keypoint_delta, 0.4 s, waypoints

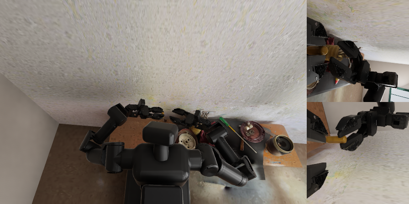R 138 1081 545, -88 17 44, 44 1 90, 41. L 65 1065 542, 94 32 8, 11 -7 -99, 18. Camera 1387, 0 86 51, 100 0 0

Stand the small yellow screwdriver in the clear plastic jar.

R520496490497500495501500504 L518546427482537495491532461
